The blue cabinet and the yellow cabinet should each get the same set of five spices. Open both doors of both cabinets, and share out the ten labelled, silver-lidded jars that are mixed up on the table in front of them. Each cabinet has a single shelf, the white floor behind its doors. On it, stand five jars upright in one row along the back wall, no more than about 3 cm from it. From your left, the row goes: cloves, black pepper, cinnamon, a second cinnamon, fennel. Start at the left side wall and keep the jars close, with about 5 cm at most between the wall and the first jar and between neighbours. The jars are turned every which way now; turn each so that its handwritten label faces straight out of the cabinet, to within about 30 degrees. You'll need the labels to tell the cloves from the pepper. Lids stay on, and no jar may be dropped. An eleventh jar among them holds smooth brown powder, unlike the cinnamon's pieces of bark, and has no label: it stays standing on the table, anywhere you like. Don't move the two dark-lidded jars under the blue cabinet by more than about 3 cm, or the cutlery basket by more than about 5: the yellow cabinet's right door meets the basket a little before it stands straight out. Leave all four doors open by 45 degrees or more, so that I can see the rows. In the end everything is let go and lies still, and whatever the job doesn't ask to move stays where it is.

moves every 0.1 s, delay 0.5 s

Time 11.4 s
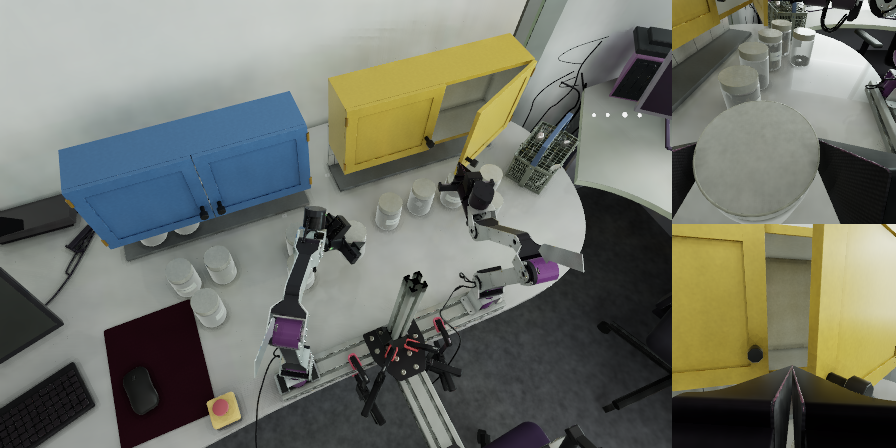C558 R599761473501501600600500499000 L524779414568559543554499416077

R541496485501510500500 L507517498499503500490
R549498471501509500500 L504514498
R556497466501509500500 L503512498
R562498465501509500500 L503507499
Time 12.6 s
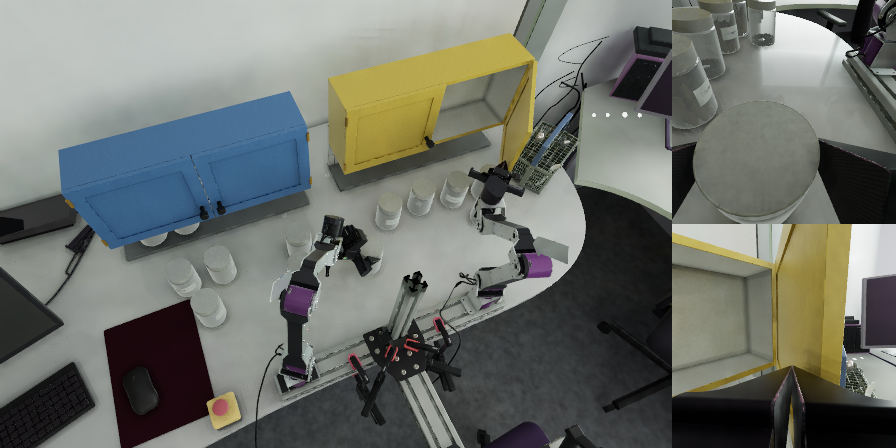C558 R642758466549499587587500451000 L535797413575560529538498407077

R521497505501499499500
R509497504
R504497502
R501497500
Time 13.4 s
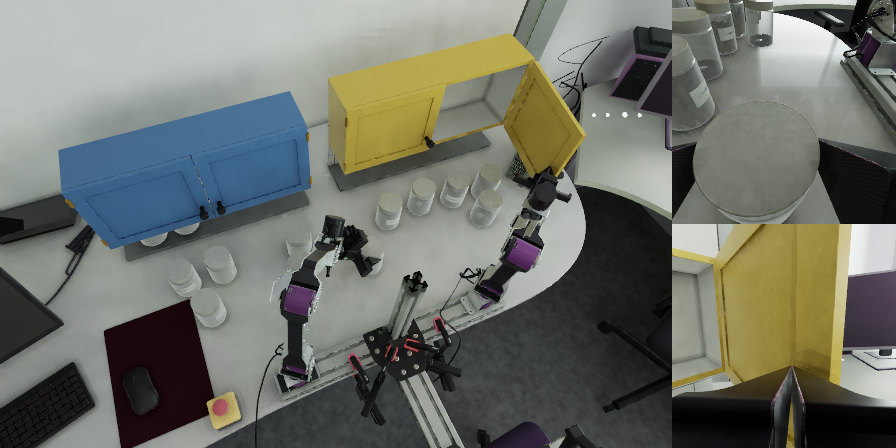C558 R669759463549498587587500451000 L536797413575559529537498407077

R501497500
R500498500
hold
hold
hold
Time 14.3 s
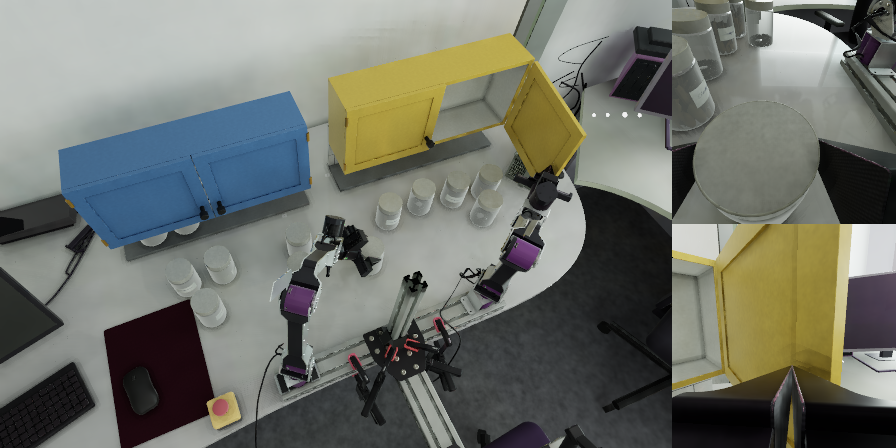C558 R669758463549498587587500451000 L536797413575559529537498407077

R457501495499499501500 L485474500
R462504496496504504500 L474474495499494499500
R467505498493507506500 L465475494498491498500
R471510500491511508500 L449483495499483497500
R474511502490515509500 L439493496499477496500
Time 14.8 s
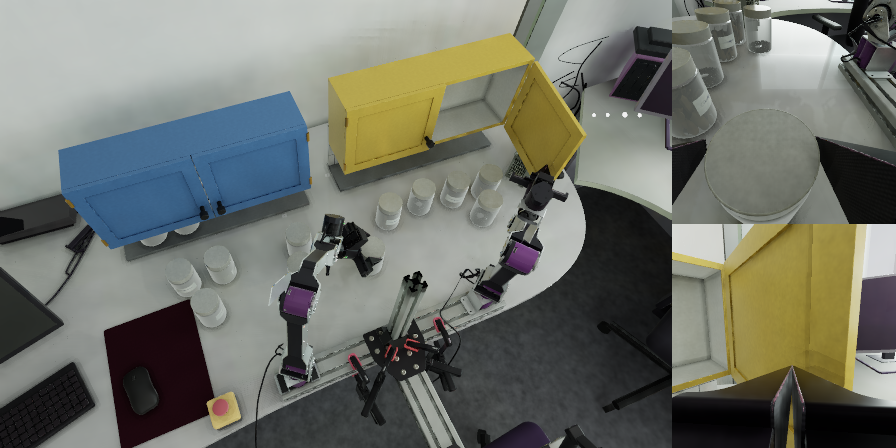C558 R664757463548497588588500452000 L535793413576558530536501407086

R475514502488516510500 L432496496502474495500
R477516502488516511500 L430495496504474495500
R480515502489514510500 L430494496504473495460
R482514502490513509500 L430494496504473495460
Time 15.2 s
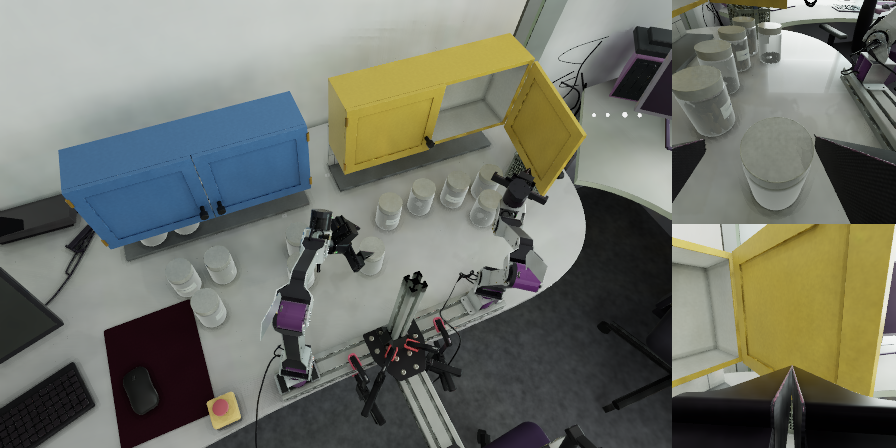C558 R651760461560508580580503440000 L523782413574555538546500411087

R483513502491512509540 L431495496505474496471
R483513503491511508540 L430496496505473496490
R483514502491511509540 L431497496505473497500
R482515502491512510540 L432497495505474497500
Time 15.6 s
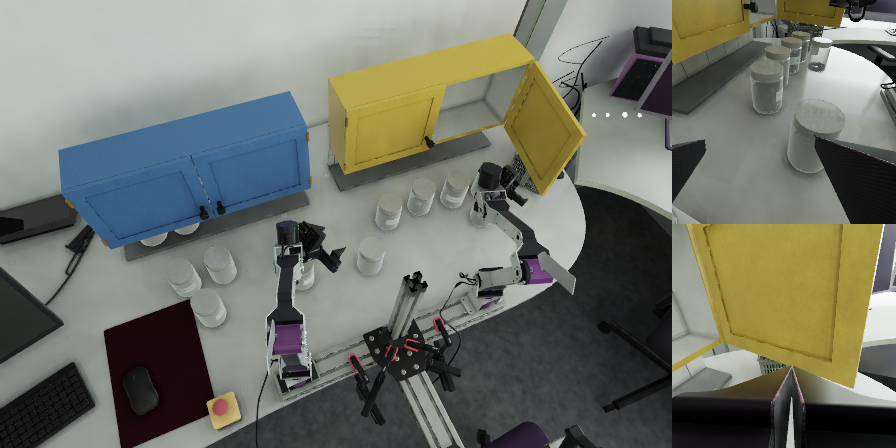C558 R644766460574529560562506421000 L498779413561548563573499431074

R480517500491514512540 L432498496505474497500
R477519499491516514530 L432499496505474498500
R477518498491516514514 L432499497505474499500
R479517498492516514500 L432498498506475499500
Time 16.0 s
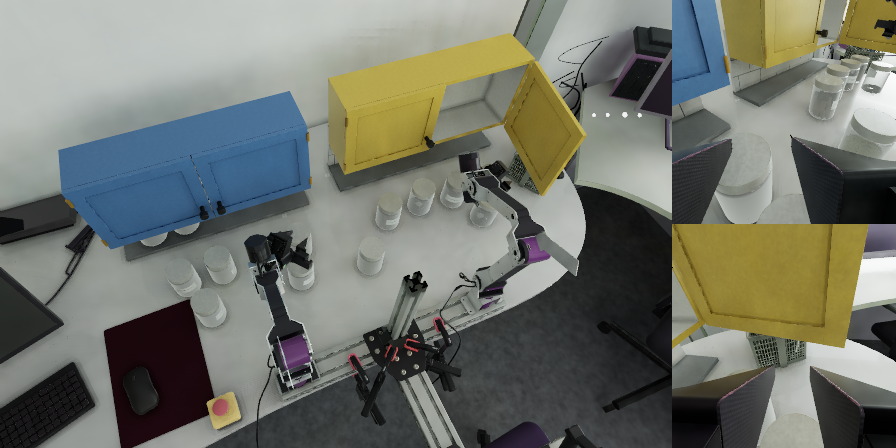C558 R639771459579543545547507412036 L475776414541539582590499456046

R483513497494513511500 L433498498506475499500
R486511497495511509500 L433499498506475499500
R490508496497508507500 L443499498505479500500
R493506497497506505500 L451500499504482500500
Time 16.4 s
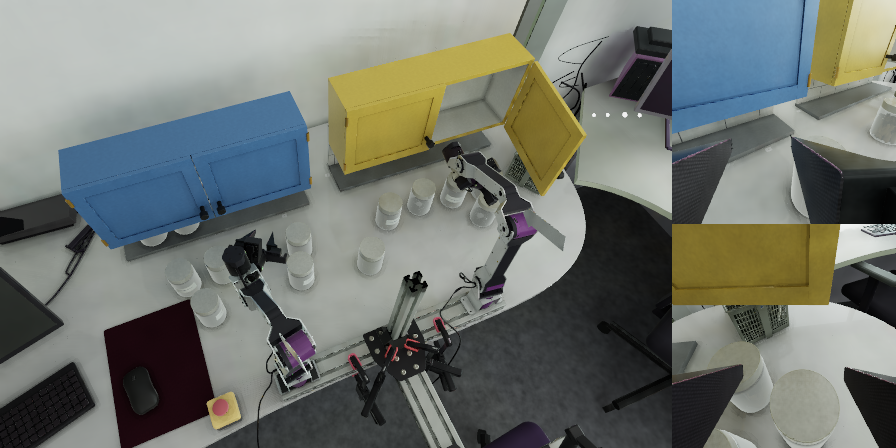C558 R631777458576561523525506403085 L450772414512529595599500488046

R497502497498503502500 L466501499502487500500
L476502499501491500500
L487503498500495499500
L493504498500497499500
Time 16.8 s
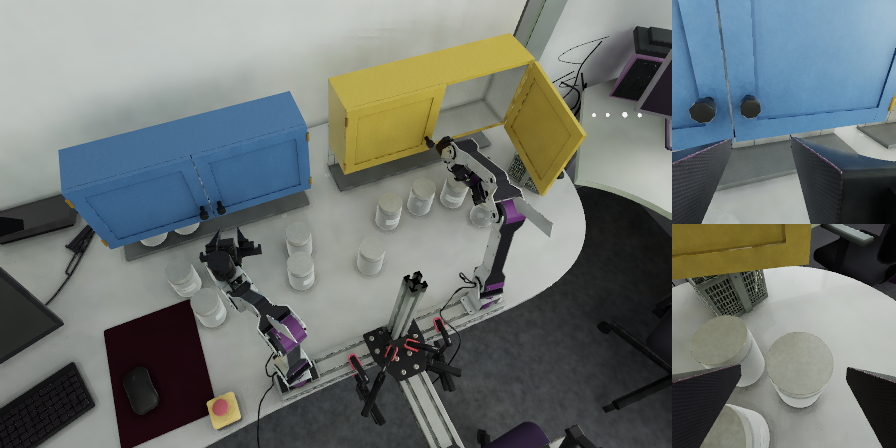C558 R625783457567574505505503400087 L423769414477518596597500523046

L497504498
L497505497
L498505497
L498505498
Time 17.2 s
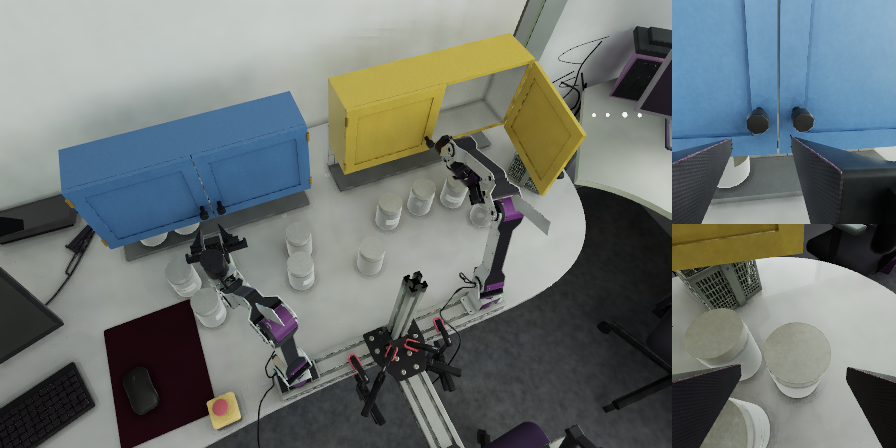C558 R624783457566575503503502400087 L414767415466514593594500534046

L498504498
L499503498
L499502499
hold
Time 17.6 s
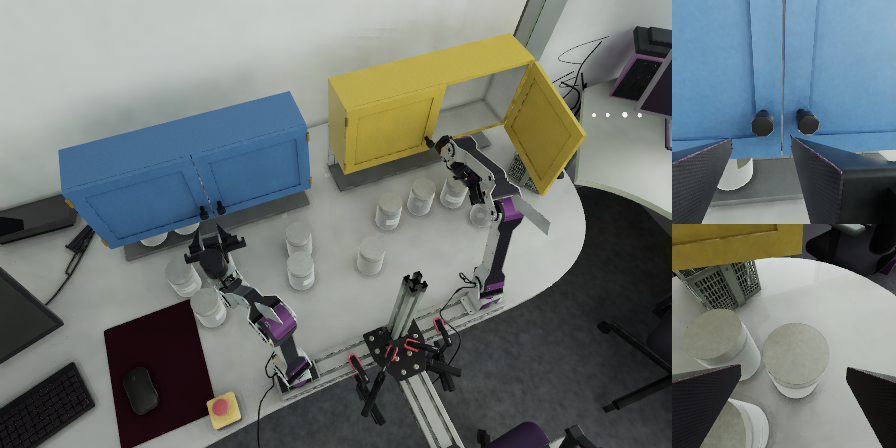C558 R624783456566575502502501400087 L413767415465514593594500535046

hold
hold
hold
R511510497499500499500 L498502512
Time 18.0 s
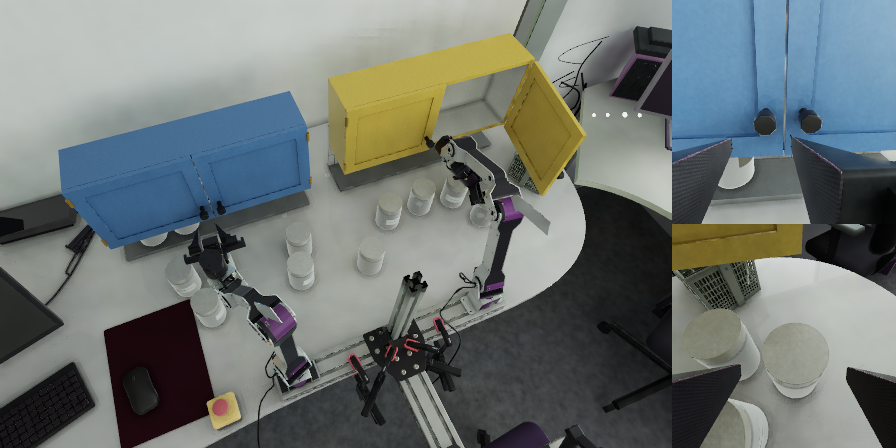C558 R624783456566575502502501400087 L413767414465514592593500536046

R523520494498501499500 L496503525500501499500
R528528493 L493503535
R527529496 L490502536
R519524500500499499500 L490502529
R514519502 L492502523
R507511501 L497501513
R504505499 L500500507
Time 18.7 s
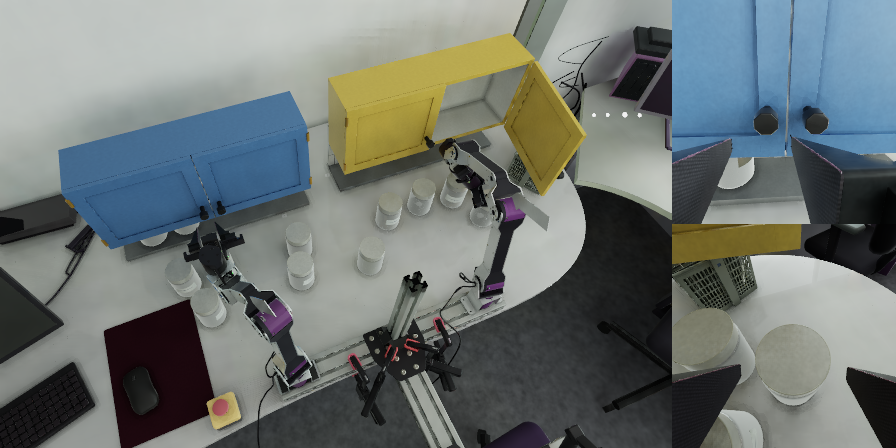C558 R628788455566575501502499400087 L411769419464515592593499537046

R501501499500499500460 L502500503499500500460
R501500500501499500460 L502499503499500500460
R501501500501500500460 L503498503500501500468
R501501500500500500460 L501498502500501500480
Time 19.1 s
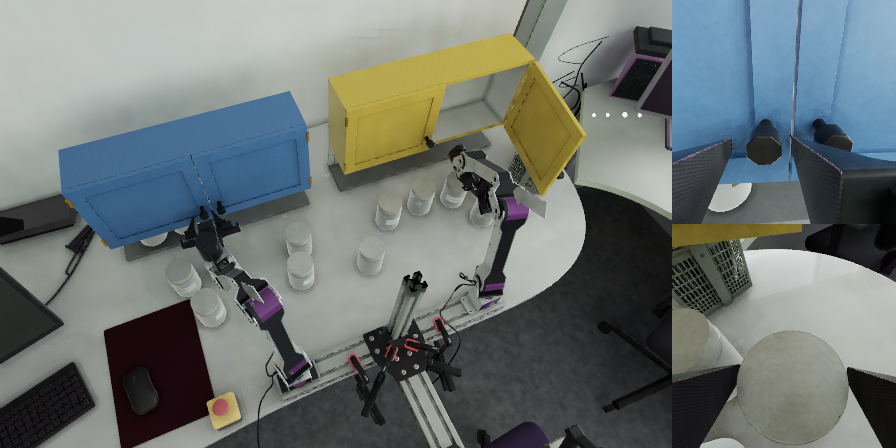C558 R635796456566575501502500400087 L407769428464515592593499536046

R501500500500500500460 L500498501500500501480
L500497501500500501480
L500497501
L500498501
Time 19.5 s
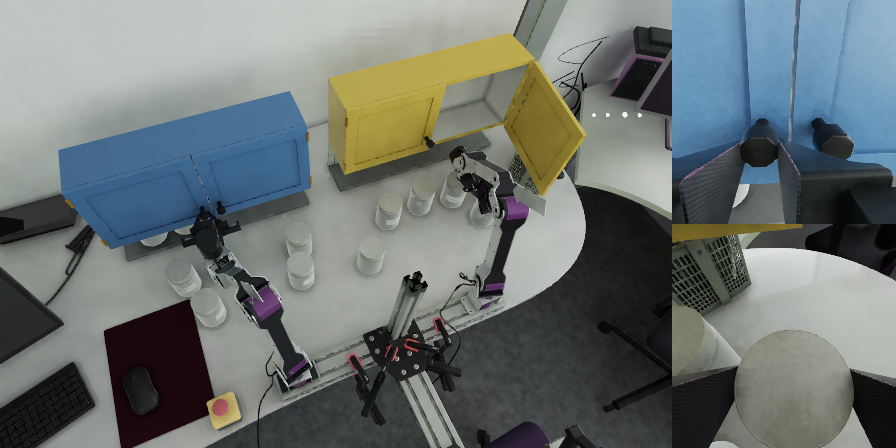C558 R635797456566575502503500400077 L408770429465516592593498536020

L500498501
L500498501
L500498501
L500498501
L500498501
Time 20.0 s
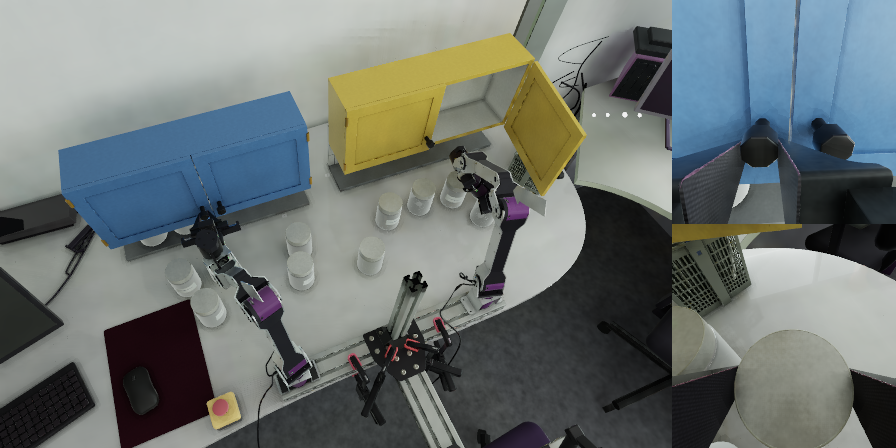C558 R635797456566575502503500400077 L408770429465516592593498536020

L500498501
R496491501501498500490 L499497485500504501490
R492481502502496500490 L498497470500508501490
R483477498501490500490 L500496458501511501490
R475478494501485500490 L499496453501511501490
R466479491501480500490 L497497453501511501490
R462480488500476499490 L494496454501510501490
R459478487501474500490 L492495456501510502490
R459478486501474500490 L490494458501511502490
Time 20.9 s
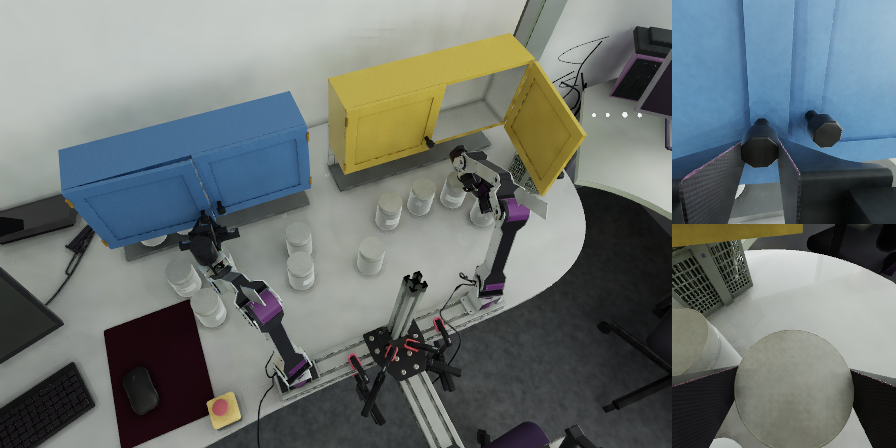C558 R633793456566575505508500400077 L410770422477516596597499523020

R460478486501475501490 L493496468501509501490
R460479486501475501490 L495498478500507500490
R460478487501475501490 L496498489500503500522
R459478487501475501490 L496497496500500500522
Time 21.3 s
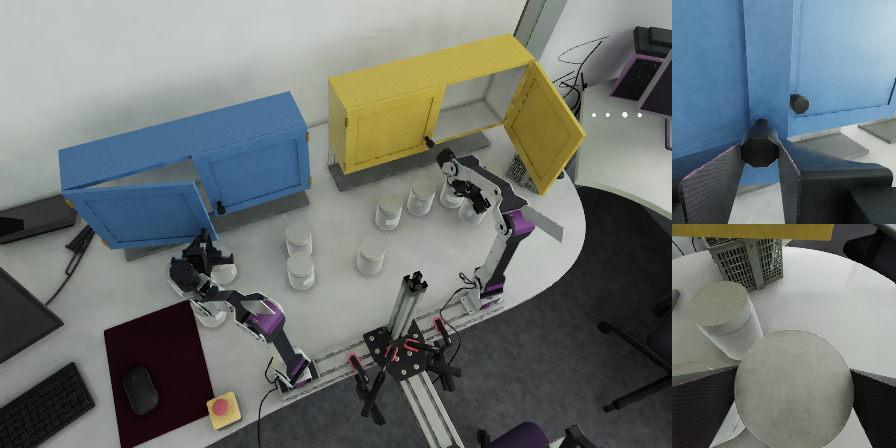C558 R619786452561575524537499407077 L411770406498516599600499502020

R460478487501475501490 L497498485500498500518
R460478488501474501490 L499500472
R459478490502475501490 L507499474501493498500
R459479491502475502490 L516499484501489496500
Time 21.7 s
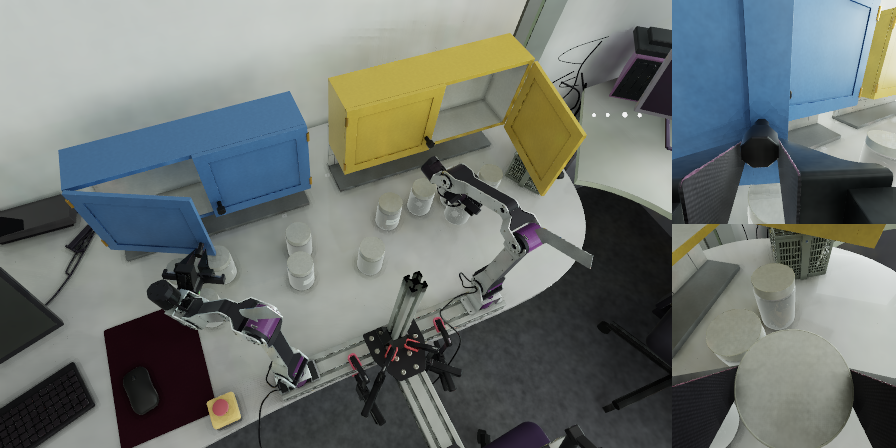C558 R606780449551575542563500422077 L411770398510516598600499490021

R459481492501475501490 L531495499502483501460
R459481494501475502490 L539490509503477503460
R458483496501475502490 L544485514505478506473
R458484497501475502490 L542484513505479506493
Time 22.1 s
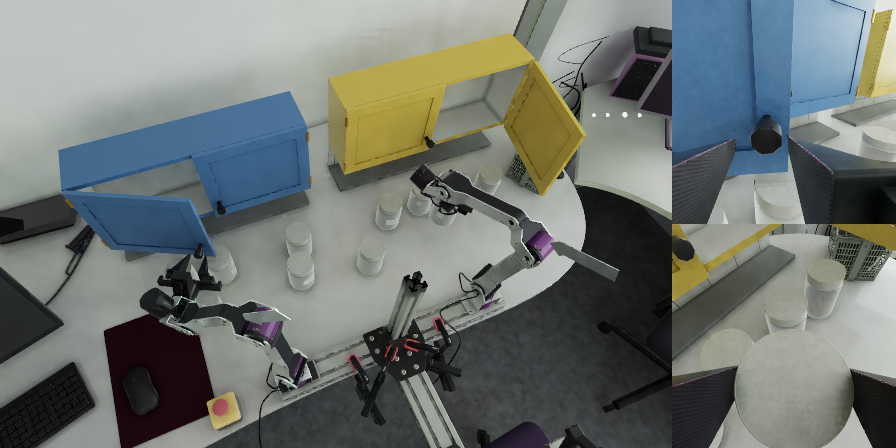C558 R589772444532575557588499452077 L409769390505515599600496495040

R457485498501475502490 L533487517504480505500
R457486498501475502490 L526489523503483504500
R457486499501475502490 L515491534503483503500
R458486499501475501490 L507493542503482502500
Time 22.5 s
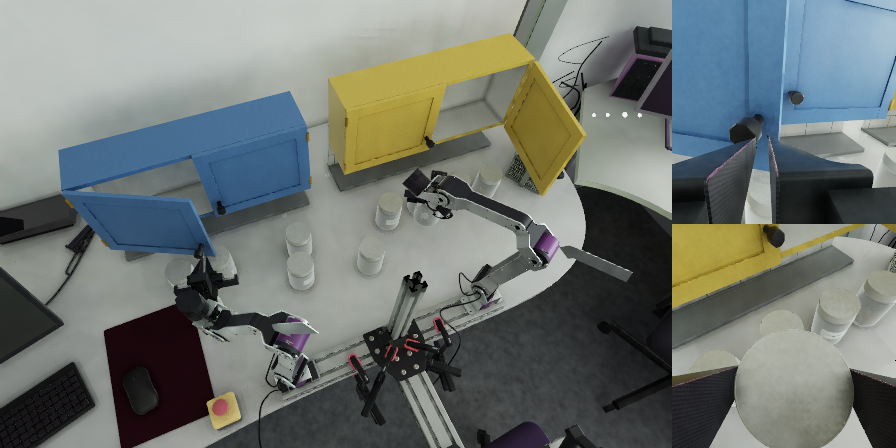C558 R576768442514576563598498481077 L416768391478514596597496523003

R458487499501476502490 L499495545503480502500
R459488499501476502490 L492497542502478503500
R462493500500475501490 L479499526501479502500
R465496500500475501490 L469500511499480501500
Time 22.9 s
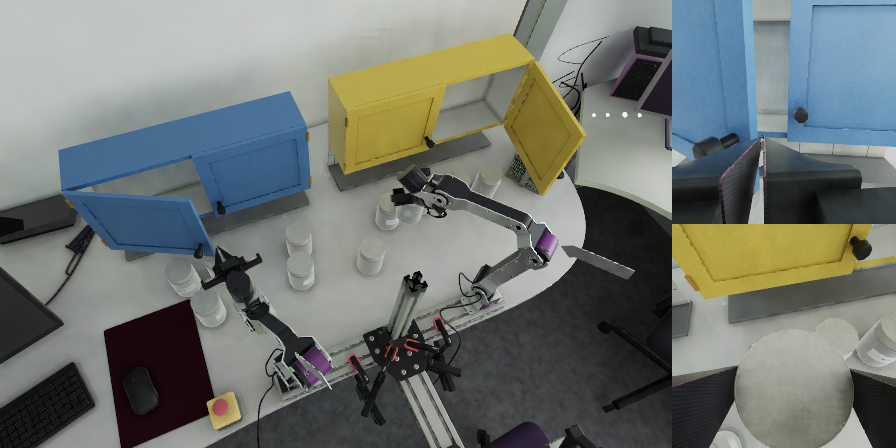C558 R561763442490576564599499516077 L424763397446508584584500554000

R471504501500475501490 L468500487499482500500
R475509501500475501490 L473500472500486500500
R480516501500475501490 L481502457499490500500
R482522500499475500490 L484501446499491500500
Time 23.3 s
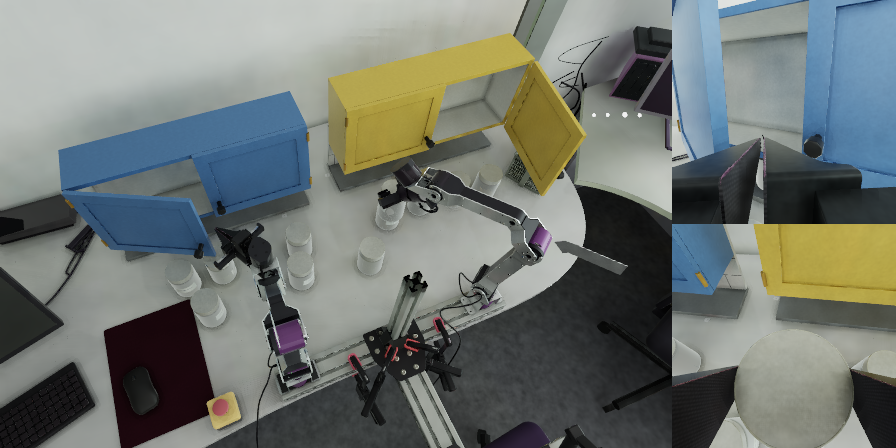C558 R543760441465576555584499554077 L420759411420502560560499580000

R486528499499475499490 L484500438500492500500
R488530499499475500490 L483499436501492500500
R489529500499475500490 L478499432501491500500
R488528501500474500490 L475499431500491500500
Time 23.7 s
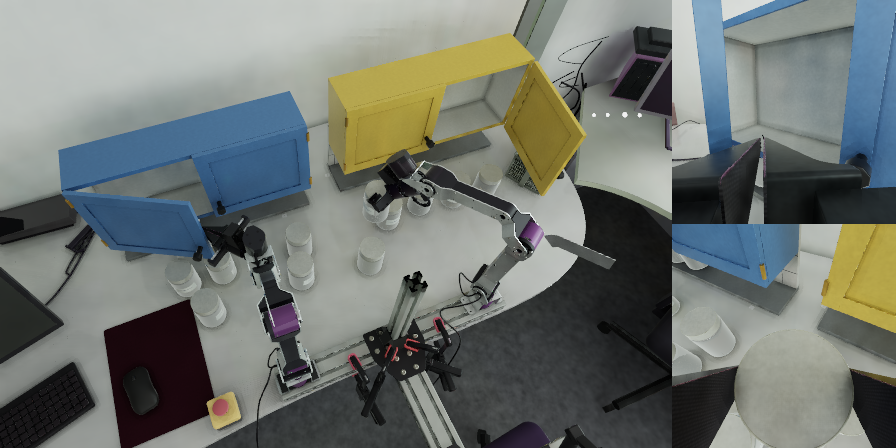C558 R532763441446575538558500582077 L411758404410501544544499590000

R487529500499474500490 L470500432500492500500
R486528500499475501490 L468501435500493500500
R488526499499476500490 L463501440500494500500
R490526498499478499490 L460501444500496500500
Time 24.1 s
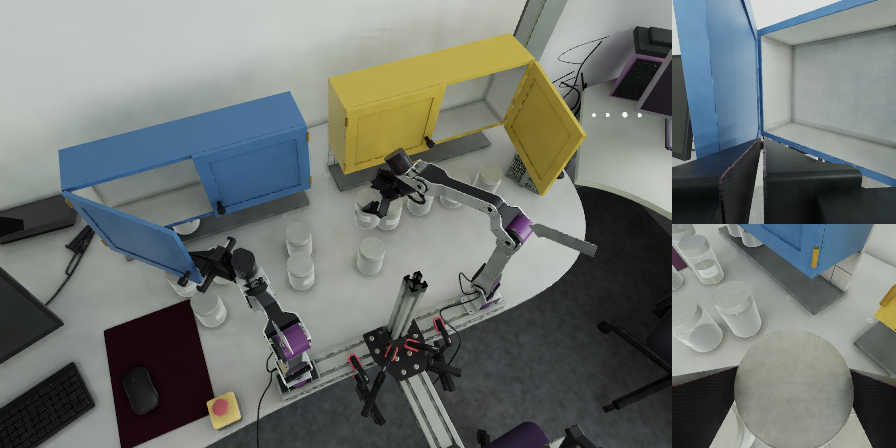C558 R527772440437575519528500596077 L404758385407502537537500593000

R491521499498482499490 L455501451500497500500
R493518498498485499490 L452502455
R495515498499491500490 L454502465500498500500
R498515498499495500490 L457502472500499500500
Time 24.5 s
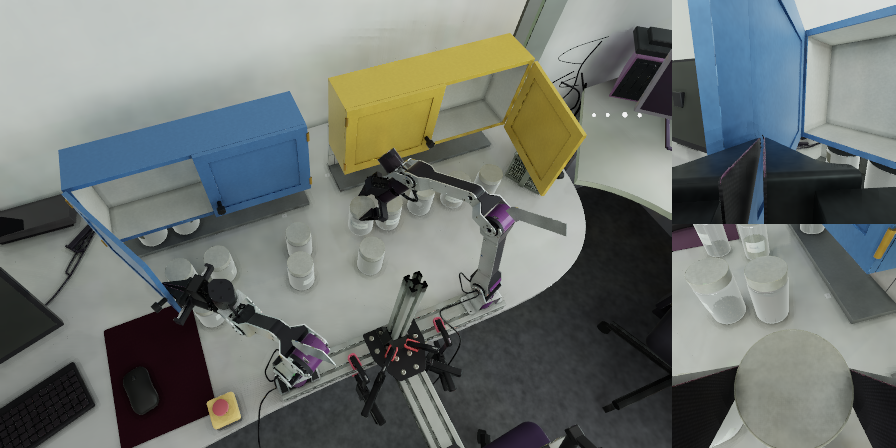C558 R522785440434575492486498599077 L391758361405502532532499595000

R499512498 L468502483500500500500
R499510499 L478502490
R499505499 L490502496
R499502499 L496501497
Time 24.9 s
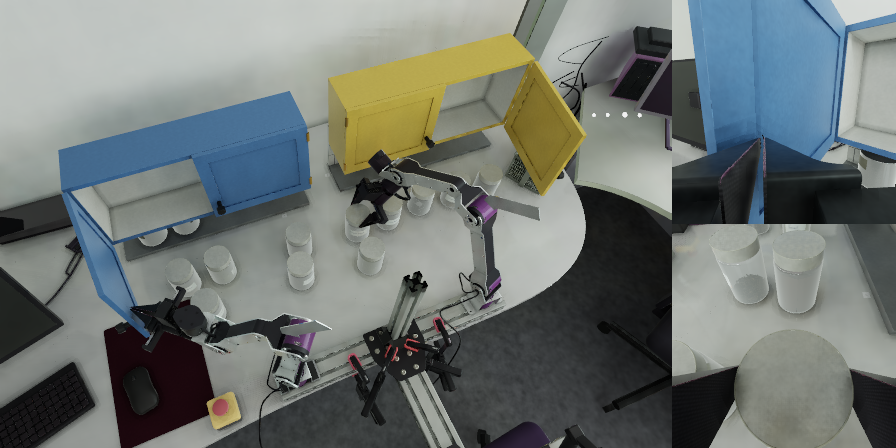C558 R520793439439576477465501594077 L375758347406502533533499595000

L499501498
L500501498
L500501498
L500501498
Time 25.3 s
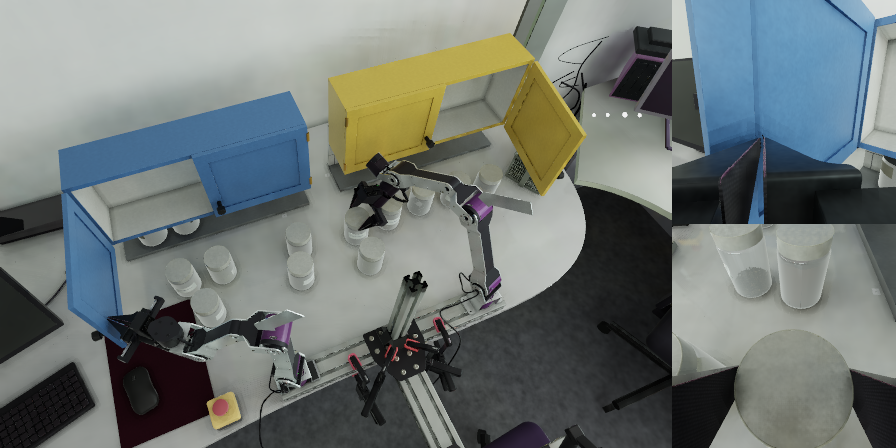C558 R520796439439575476463500593077 L365758343406502533533499594000

hold
hold
hold
hold
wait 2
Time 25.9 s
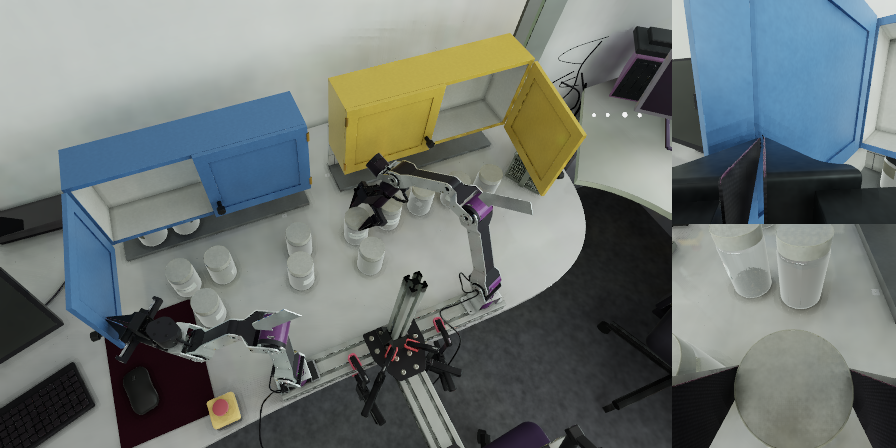C558 R520796439439575476463500593077 L365758343406502533533499594000

hold
R501493503501501501514 L510500505500501500500
R502486505501501501512 L521501510
R506475504501500501510 L534501518500503500500
R510467504 L541500525500504500500
R514468494499506502500 L547505527499503498500
R518475483497511503500 L551512529498502496500
R522489466497518507500 L555519530498501493500
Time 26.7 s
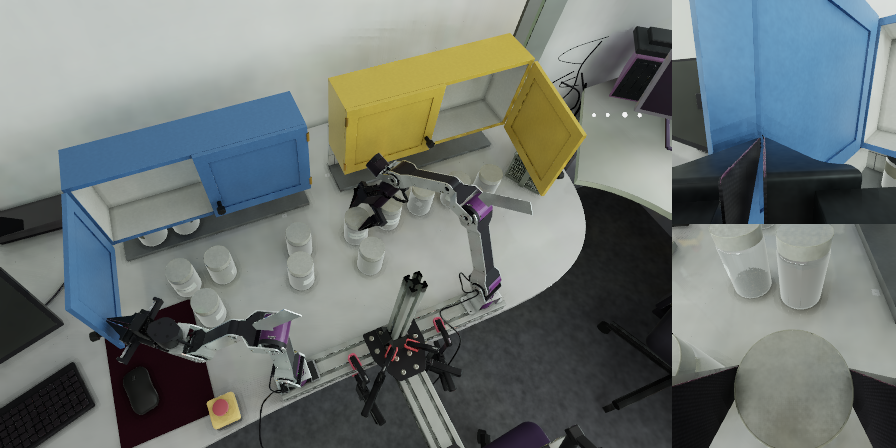C558 R520796439439575475464501593086 L368759342405502531531499595000

R524499457498524510500 L557522531498501492500
R525502447500526513500 L558522532499502492500
R525502444502529515500 L557522531499502492500
R525499442505531518500 L556523529498502492540
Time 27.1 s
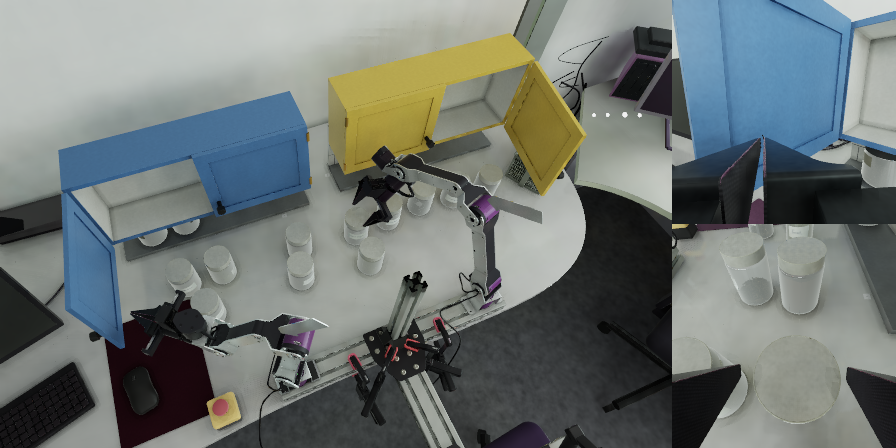C558 R524788438438575477469503595087 L381760348405504531531499595000

R526497441507531520500 L556524529498502491540
R525496445508528520500 L552523527498501491540
R523496451508523517500 L548521525497501492540
R520497463507519513500 L538518519497500493540
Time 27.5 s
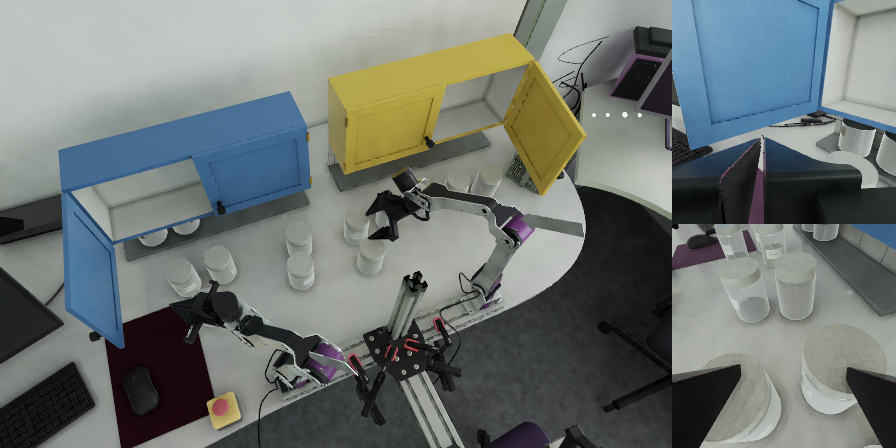C558 R530787425425566497500504600087 L400769356404515525525498597000

R517498471506517510500 L531517515495500493531
R513498484504515507500 L520513508494500495515
R510499493503512504500 L513510504494500497505
R506500499502507502500 L507506502497500498500
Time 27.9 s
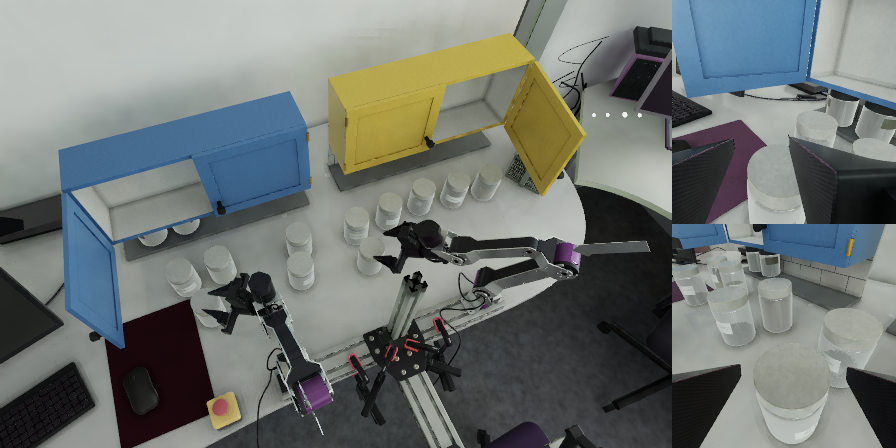C558 R538786409421547539544500590087 L420778363405526519518496598050

R501500497 L504503503497502499500
L503501503
L503501503
L503501503
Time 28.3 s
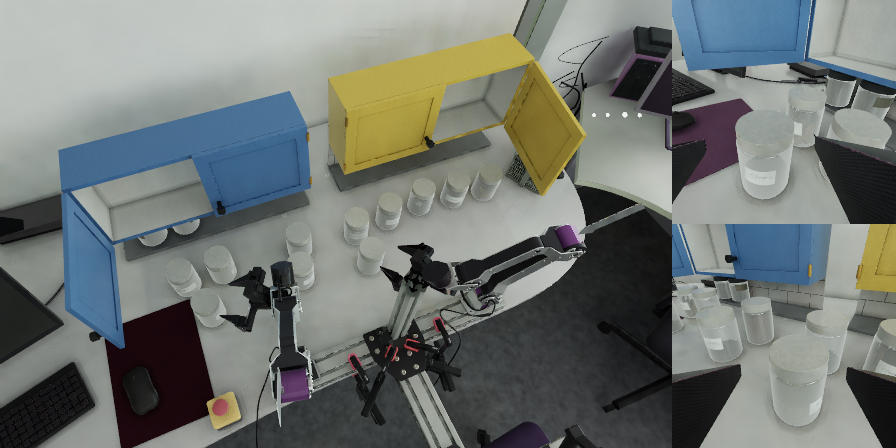C558 R546785401431532565569501573087 L429784365407534513513497599087

R500498500 L502501503
L502501502
hold
hold
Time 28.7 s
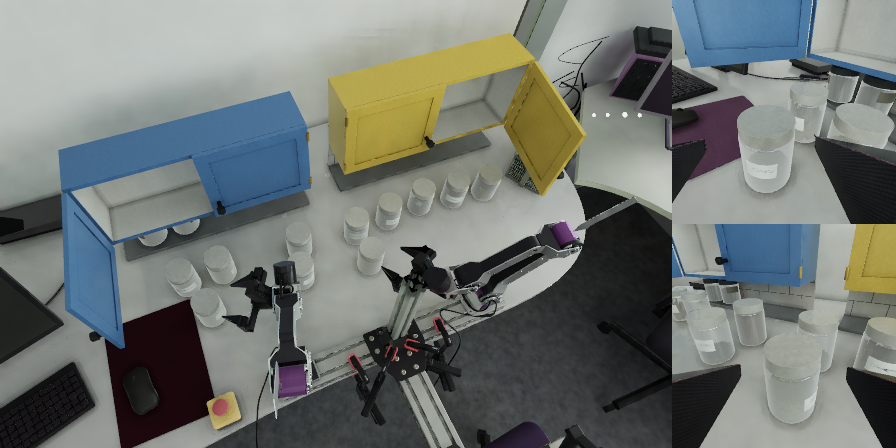C558 R546785400432532566569500572087 L430785365407534513513499599087

hold
hold
R503497507500497500500 L489508495498498499500
R506494515500494501500 L479515491495497498500
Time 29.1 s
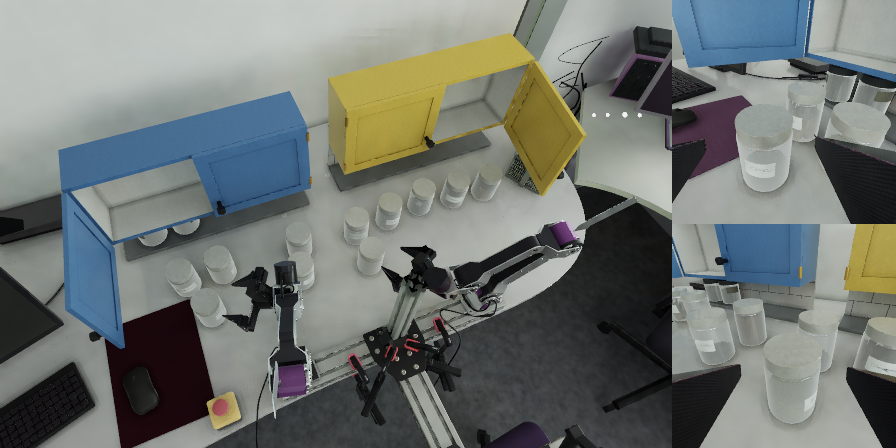C558 R546785400432532566569500572087 L430785366407534514514499599087

R510491520500491502500 L472517491497496499500
R510491520500488502500 L472517494
R510493518500487502500 L473515497
R510496517500488501500 L475515498500498500500
R509500516500489499500 L474514501
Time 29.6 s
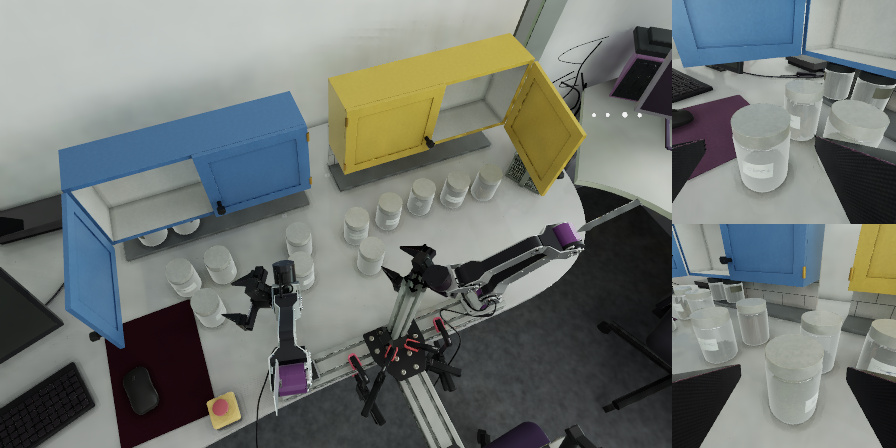C558 R546785401429533563566499575087 L428786366408536514515501599087

R507501516500489499500 L472514502500499501500
R506503515500487499500 L477510503501500501500
R506505515500487499500 L483506504502500502500
R505506513499487500500 L491502502
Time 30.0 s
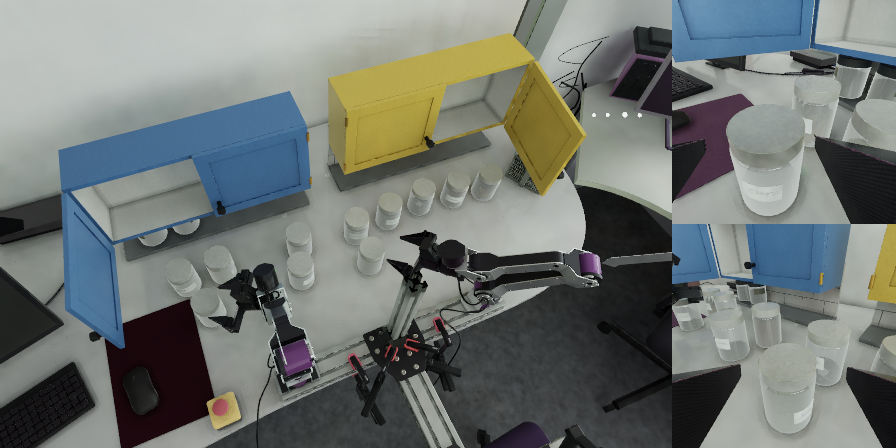C558 R548782406416532543546501589087 L417791367407536513514501599087

R503507510499486500500 L496502499
R502507507499488499500 L499500498500499500460
R500506503499491499500 L499499498500500500460
R499503501499496499500 L499499499500500500460
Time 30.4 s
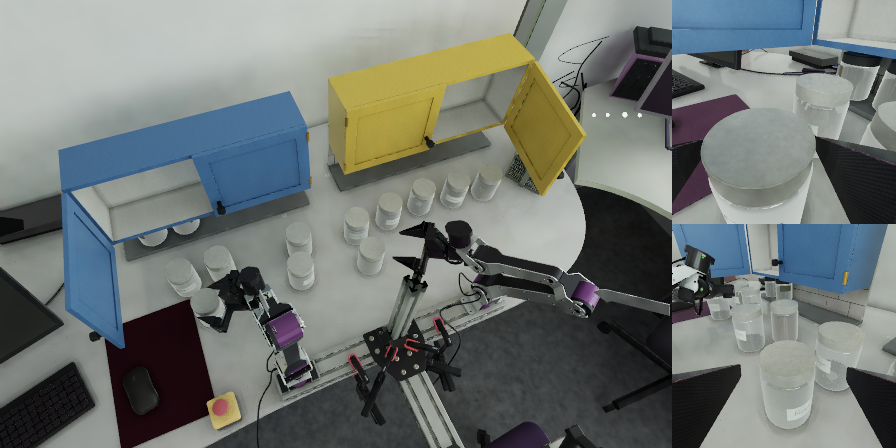C558 R550782409409532527528500596087 L410795369407535514515500599087

R500502502 L499499499500499500460
L499499498500499500460
hold
hold
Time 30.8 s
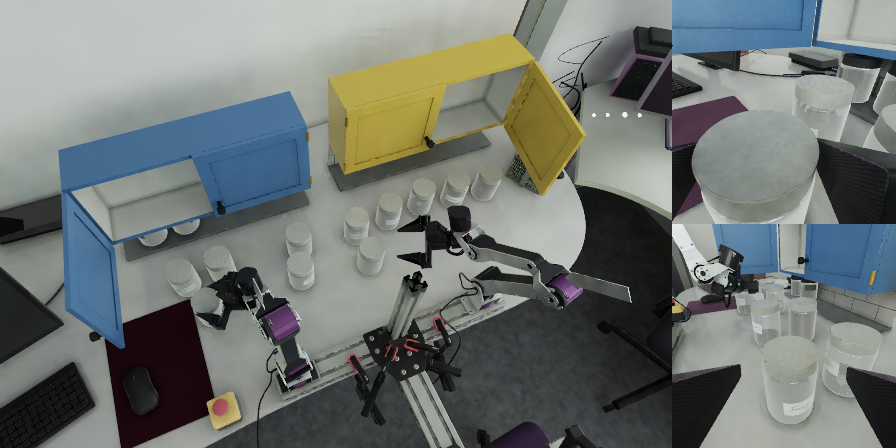C558 R550784411405532507507499600087 L409795369407534514515500599075

hold
hold
hold
hold
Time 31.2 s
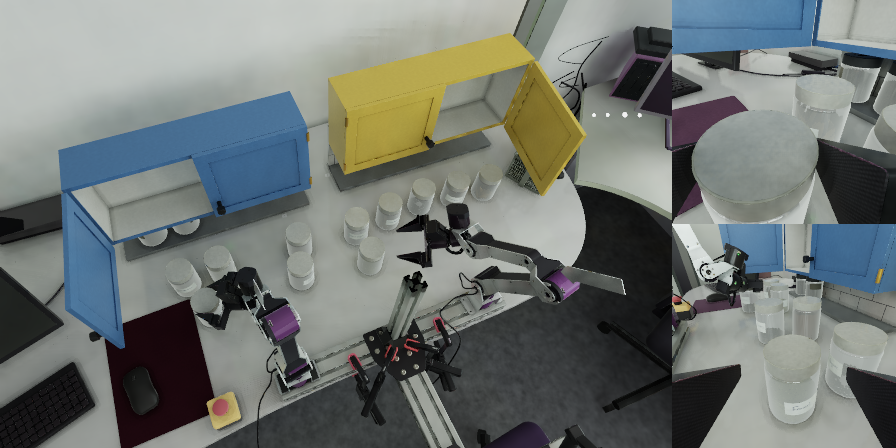C558 R550785411406532506506500600087 L408795369407534514515500599075

R490509494498499500500
R480518489497497500500
R475522488497497500500
R476522493497499501500
R476517497499499502500
R476516498499499502500
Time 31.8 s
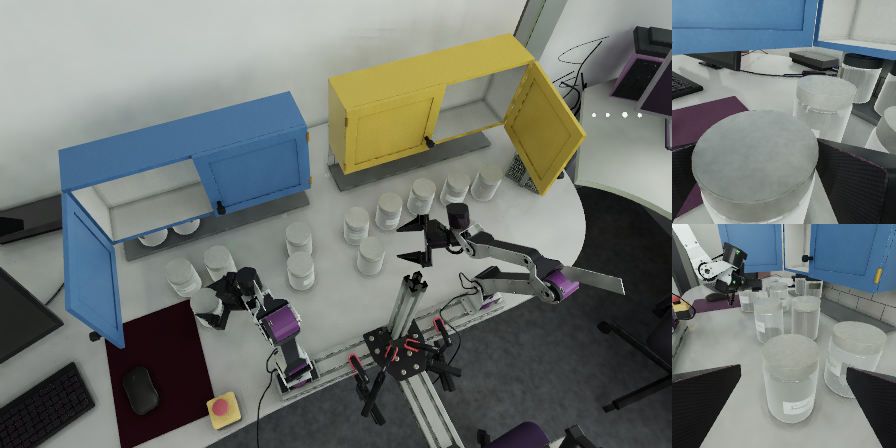C558 R549785412405532507507500600087 L408795369407534514515500599075

R475515499499500502500
R474513500500500503500
R479509501500500503500
R483506502500500503500
